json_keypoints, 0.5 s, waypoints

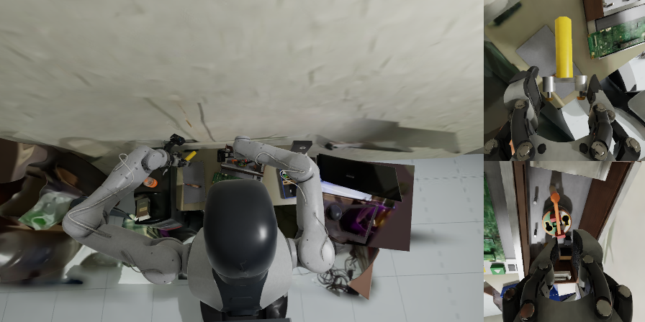R 489 -6 74, 16 9 -98, 99 -5 15, 18. L 434 272 199, 20 -37 -91, -51 -83 23, 59. Camera 70 -22 1280, 31 0 -95, -5 -100 -2
{"right": {"points": [469.7, -17.0, 192.3, 470.1, -5.1, 71.4, 507.3, -7.0, 77.2]}, "left": {"points": [409.5, 316.2, 307.4, 413.8, 239.2, 207.5, 453.8, 304.5, 189.8]}}

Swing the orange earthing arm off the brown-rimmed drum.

{"right": {"points": [469.3, -11.1, 184.0, 469.5, 0.0, 63.1, 506.5, -1.8, 68.8]}, "left": {"points": [409.5, 316.4, 307.3, 424.1, 256.0, 203.0, 443.5, 287.7, 194.3]}}
